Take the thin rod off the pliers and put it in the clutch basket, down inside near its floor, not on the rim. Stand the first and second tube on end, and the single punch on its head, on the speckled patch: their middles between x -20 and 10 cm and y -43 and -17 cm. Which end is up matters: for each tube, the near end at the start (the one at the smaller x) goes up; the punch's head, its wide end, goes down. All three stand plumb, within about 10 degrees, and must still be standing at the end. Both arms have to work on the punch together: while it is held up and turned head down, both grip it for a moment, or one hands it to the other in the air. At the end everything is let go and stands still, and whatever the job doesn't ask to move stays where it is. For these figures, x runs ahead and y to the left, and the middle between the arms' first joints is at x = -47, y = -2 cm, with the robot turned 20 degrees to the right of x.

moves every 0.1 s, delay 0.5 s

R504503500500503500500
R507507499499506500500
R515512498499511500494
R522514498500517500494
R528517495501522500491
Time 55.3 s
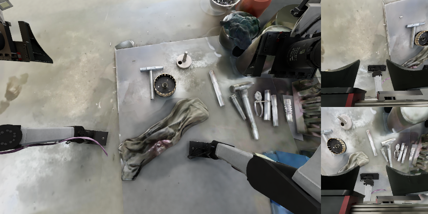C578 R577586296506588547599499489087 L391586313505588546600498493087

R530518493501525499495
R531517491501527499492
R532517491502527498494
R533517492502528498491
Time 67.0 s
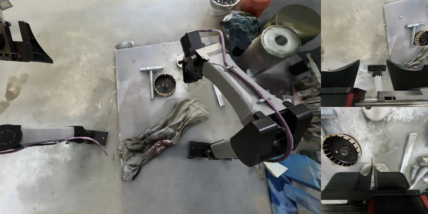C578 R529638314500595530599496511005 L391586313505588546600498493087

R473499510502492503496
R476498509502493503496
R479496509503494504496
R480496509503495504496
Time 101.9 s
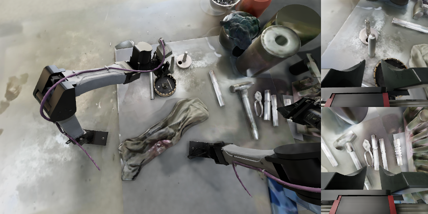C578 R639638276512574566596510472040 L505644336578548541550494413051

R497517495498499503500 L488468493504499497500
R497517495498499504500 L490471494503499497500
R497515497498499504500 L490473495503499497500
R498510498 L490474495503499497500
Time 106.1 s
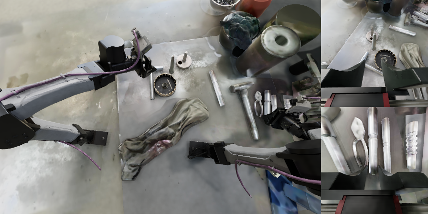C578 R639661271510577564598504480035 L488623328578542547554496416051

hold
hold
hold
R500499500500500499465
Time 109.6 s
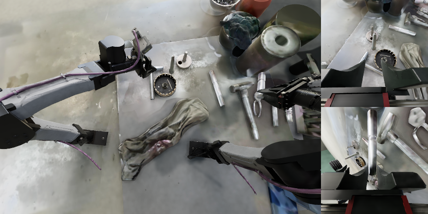C578 R602619292474576559545564438026 L488623328577542547554496416051

R466475525497506516490
R470477524498505515490
R468480525496505516490
R467481527494505517490
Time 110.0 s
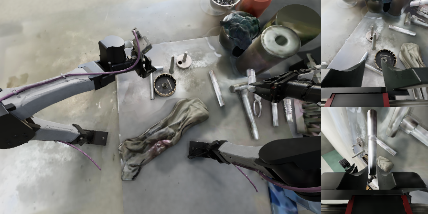C578 R593617297467575557535566433026 L488623328577542547554496416051

R470481524495505515490
R468481524494505516490
R467482525492506516490
R470482523493505514490
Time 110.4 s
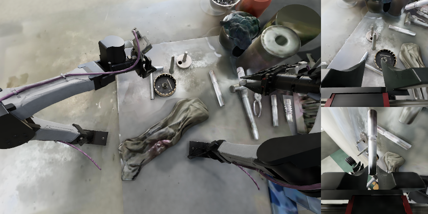C578 R583614303458574553524565428026 L488623328577542547554496416051

R468483524492505515490
R466483525490506515490
R470483522492505513490
R468485522491505514490
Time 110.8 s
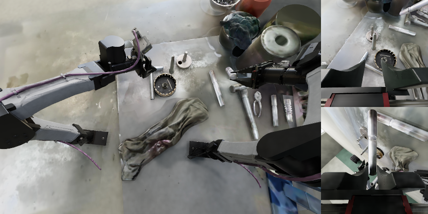C578 R572615310449573545512559420026 L488623328577542547554496416051

R466486524489506514490
R470486522491505512490
R467488522489506512490
R466489524488506512490
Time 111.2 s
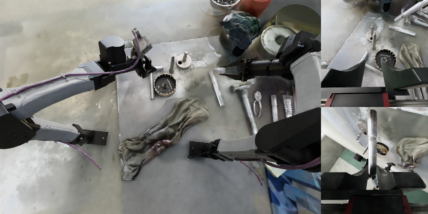C578 R562615316441572537504548413026 L488623328577542547554496416051

R471488522491506511490
R468490522489506511490
R466490522486507511490
R470489520489506510490
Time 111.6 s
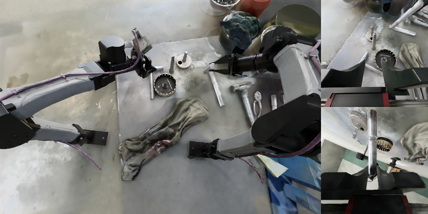C578 R553617320436571529498537407026 L488623328577542547554496416051

R471493518489506509490
R475494518490506508490
R476494519491505508490
R479492515493504508490
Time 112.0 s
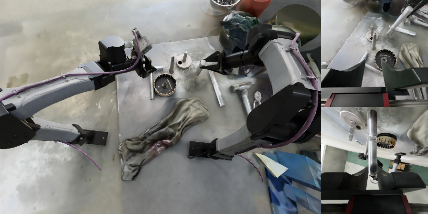C578 R543620326431570521491520403026 L488623328577542547554496416051

R486493512497504507490
R491493510500503505490
R493494507500502505490
R493497503499501505490
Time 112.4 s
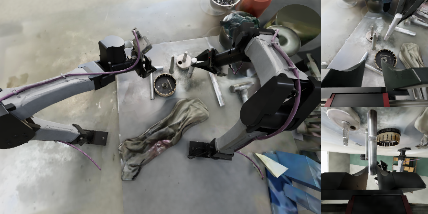C578 R535624330429569514486505401026 L488623328577542547554496416051

R493500502499501505490
R493501501499501505490
R492501500498501505490
R493503499498500504490
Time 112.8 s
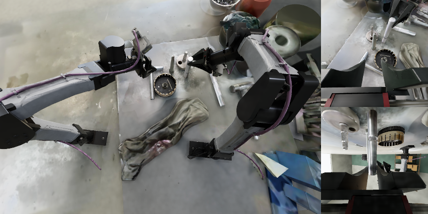C578 R532626333428568513484501401026 L488623328577542547554496416051

R494503498497500503490
R495503498497500502490
R495503498497500502490
R495503498497500502490
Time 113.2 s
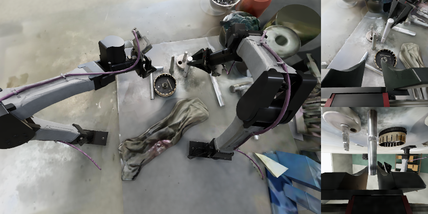C578 R532627334427567514483502402026 L488623328577542547554496416051

R495503498497500502490
R495503498497500502490
R496503498
R497502499
R499502499
R499502499
R500502500
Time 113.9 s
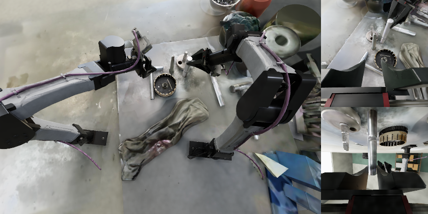C578 R531627334426565514483502402026 L488623328577542547554496416051

R500502500
R501502500
R501502500
R501502500
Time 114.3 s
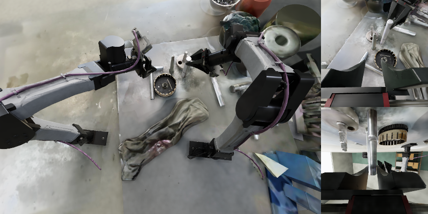C578 R530627334424564513483500402026 L488623328577542547554496416051

R501502500
R501502500
R501502500
R501502500
R501502500
hold
hold
R501502500
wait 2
R501501500500500499525
R500501500500500500525
R500500500500500500522
R500494500
R499492500
R499492501503500501500
R499492501
R503488499
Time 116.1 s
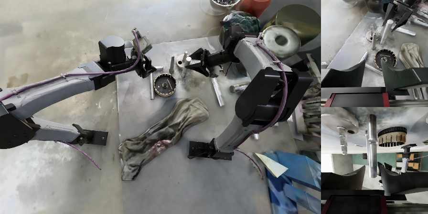C578 R530629334425566512483499402048 L488623328577542547554496416051

R507484499
R519473497504500501500
R530462498507499501500
R540459498516498499500
R541462495523496497500
R535468490523495496500
R534472485525494494500
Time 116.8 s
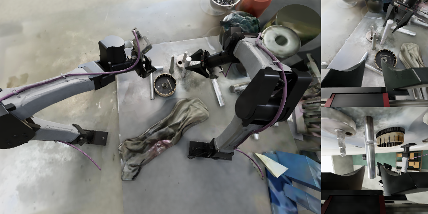C578 R530630333425566510482495402050 L488623328577542547554496416051

R535479479526494493500
R528486481521494493500
R529489481521494491500
R532490480522494490500
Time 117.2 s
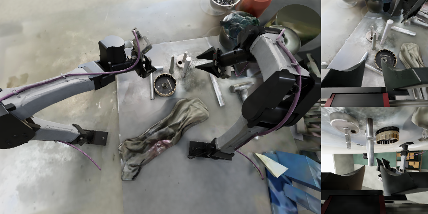C578 R542622329426566514482499402050 L488623328577542547554496416051

R529492483520495490500
R533492483521495488500
R534494481522494486500
R531495483519495487500
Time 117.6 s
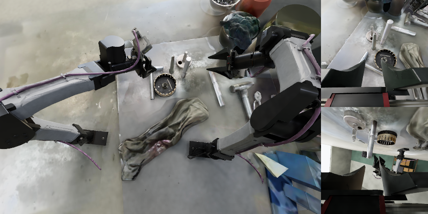C578 R552617324428566524485518403050 L488623328577542547554496416051

R533495482519495485500
R535496481520495484500
R532496483517496485500
R533496482517495483496
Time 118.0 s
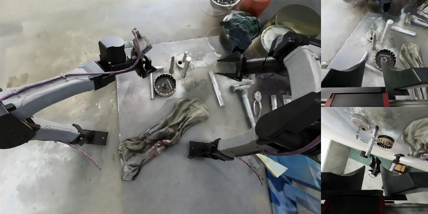C578 R561615318432566533489535407050 L488623328577542547554496416051

R535497481517494482500
R532498483515495484500
R534499482515495482500
R535499481515494480500
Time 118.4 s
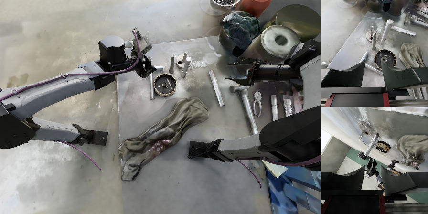C578 R571614312439567542495550413050 L488623328577542547554496416051

R532498483514495481500
R534499482514494480500
R536501481513493479500
R532501484511494481500
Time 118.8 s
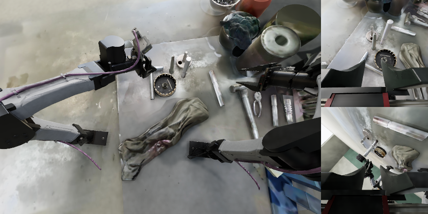C578 R581614307447568550503561421047 L488623328577542547554496416051

R534502483511493479500
R537503483512492477500
R533502485510493479500
R534503484509492478500
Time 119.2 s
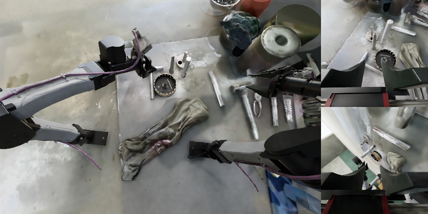C578 R591615302456569557514568428047 L488623328577542547554496416051

R537505483509491476500
R534504486508492479500
R535507485506491478500
R538510485506490477500
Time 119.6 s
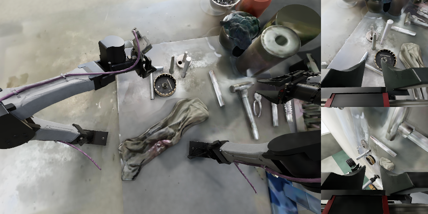C578 R601616296465570562528571435047 L488623328577542547554496416051

R535509487505492480500
R536512486504491480500
R539515485504489478500
R534513487503491481500
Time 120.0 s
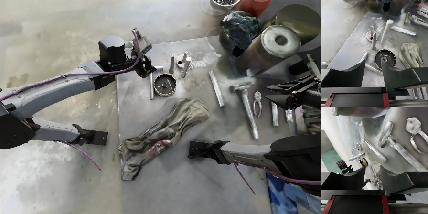C578 R610618292474571565544569442047 L488623328577542547554496416051

R535515486502490480500
R538517486502489479500
R533515487502491483500
R534517486501490482495
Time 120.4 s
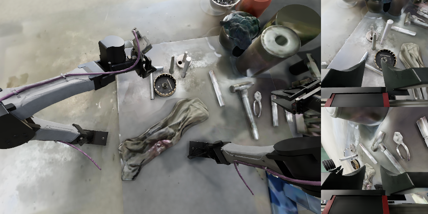C578 R618621288481572567557564448047 L488623328577542547554496416051

R538517486501488479495
R532514487501490482500
R534517486500489480500
R537518485500488478500
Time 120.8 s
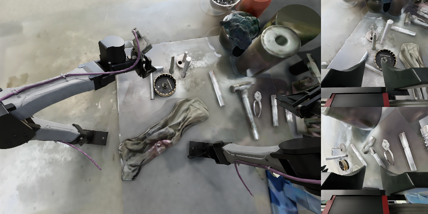C578 R628626283489573568573552456047 L488623328577542547554496416051

R529516487499490483500
R524520486498490485500
R523520488499490484500
R521522487498490485500
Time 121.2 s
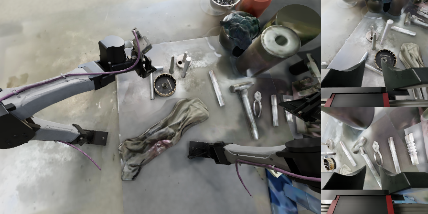C578 R637632279495573568584540464042 L488623328577542547554496416051

R514519489498493490500
R510518491498493492500
R508517492498494492500
R507518492498494492500
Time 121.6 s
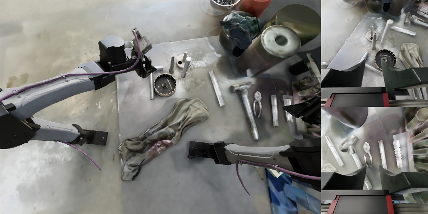C578 R645636277501573568593524472042 L488623328577542547554496416051

R506518492498495494500
R506516492499495494500
R507515492499496494500
R506515492499496495500
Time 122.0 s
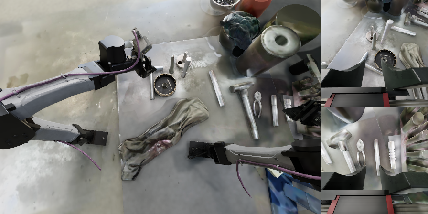C578 R648640275504574568597515479042 L488623328577542547554496416051

R506514493499496495500
R505511494499497497500
R504509494
R504507495
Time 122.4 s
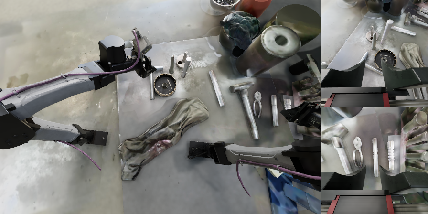C578 R649644274505574567598507484042 L488623328577542547554496416051

R504506495
R504506495
R504506495
R503505496
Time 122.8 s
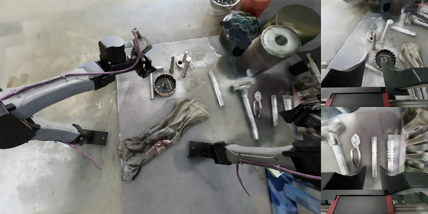C578 R650646273506574567599504488042 L488623328577542547554496416051

R502502498
hold
hold
hold
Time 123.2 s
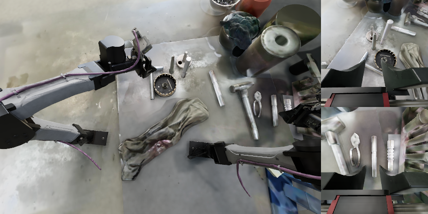C578 R650647273505574567599504488042 L488623328577542547554496416051

R500508497
R499516494
R497521495
R496520497
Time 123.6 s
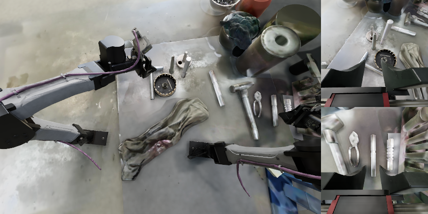C578 R651648272506574567599503488042 L488623328577542547554496416051

R497512500
R498510501
R500509501
R499510501
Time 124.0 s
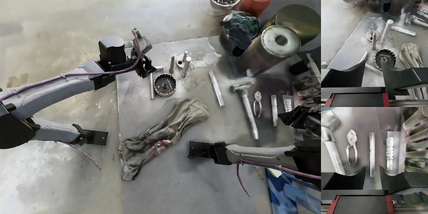C578 R651651271507574567599502488042 L488623328577542547554496416051

R498507501
R499506501
R500506501
R500508501
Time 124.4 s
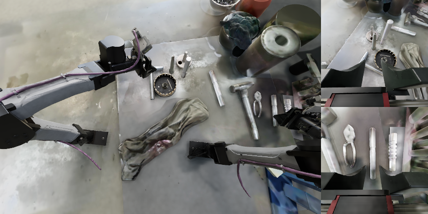C578 R651656270506574567599502488042 L488623328577542547554496416051

R500509501
R500506501
R499502501
hold
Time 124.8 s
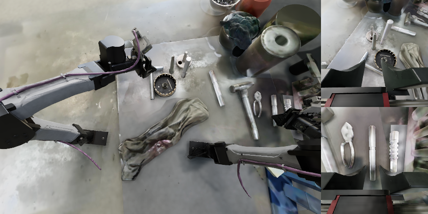C578 R651658270506574567599502488042 L488623328577542547554496416051

hold
hold
R499500501500499500460
R499500501500499500460
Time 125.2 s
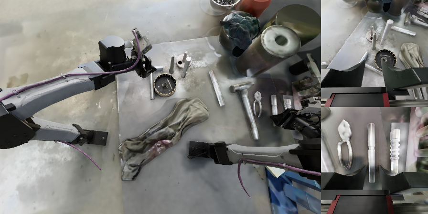C578 R651661270506574567599503488042 L488623328577542547554496416051

R500500501500499500480
R500500501500499500481
R500499501500500500481
R500500501500500500481
R500494501
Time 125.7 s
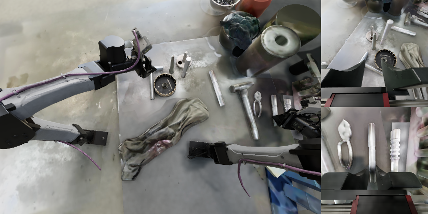C578 R651661270506574567599503488020 L488623328577542547554496416051

R500488501
R498472502500501501490
R499455503501501501490
R495443508502506503490
R494432514504510504490
R489431519505514508490
R484436523506515511490
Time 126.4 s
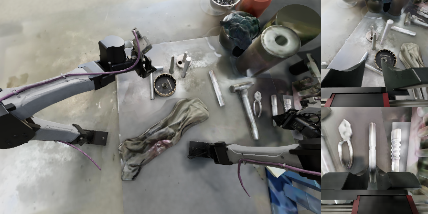C578 R650661270504575566599505488020 L488623328577542547554496416051

R479443523505516514490
R477445523505517515490
R476443523505517515490
R476442523505517515490
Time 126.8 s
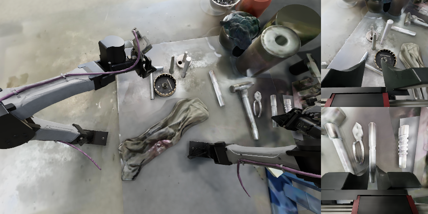C578 R643652269497577563597518483020 L488623328577542547554496416051

R474443524505517516490
R473444526505517516490
R470447527505516517490
R469448528504516518490
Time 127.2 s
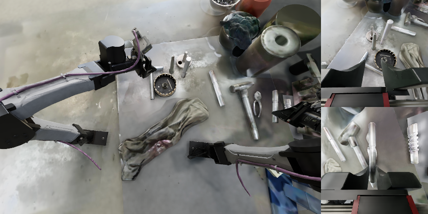C578 R634642273490577563588536469020 L488623328577542547554496416051

R467450528503516518490
R466451529502515518490
R464454529501514519490
R463456530501514519490
